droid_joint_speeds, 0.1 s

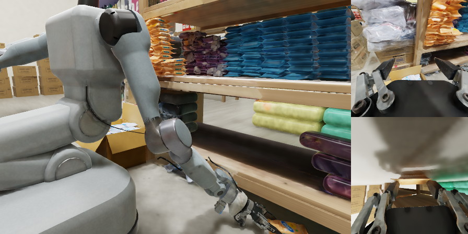R joints -57 66 9 43 -117 -24 -41, 399 -601 19, 41 -76 -50, 88 47 0, 67. L joints 130 -54 -122 -121 -67 34 55, 299 445 672, 88 -37 -31, -38 -92 2, 101. Camera -402 -795 624, 72 66 -22, 68 -74 0

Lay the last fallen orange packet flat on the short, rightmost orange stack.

[-0.46, -0.18, 0.02, 0.87, 0.04, 0.23, -0.31, 0.51, 0.00, 0.00, 0.00, 0.00, 0.00, 0.00, 0.00, 0.00]
